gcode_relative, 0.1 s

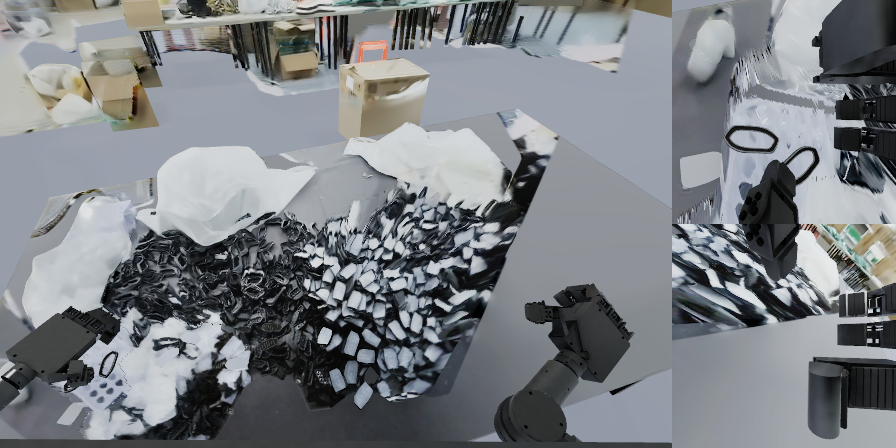R 418 -456 221, 71 15 -69, -15 99 6, 58, tips -59 -58 142, -74 -124 141, -50 -142 138, -6 -90 63. L 379 572 85, -2 17 -98, 99 11 0, 57, tips -57 78 132, -67 141 127, -45 168 130, -11 105 32. Base. Camera 56 -1 831, 71 0 -70, 0 -100 0

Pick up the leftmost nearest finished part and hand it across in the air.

T1 G91 G1 X0.0 Y0.0 Z0.0 A0.0 B0.0 C0.0 S60.4
T2 G91 G1 X0.1 Y-0.4 Z6.0 A0.0 B0.0 C0.0 S59.7
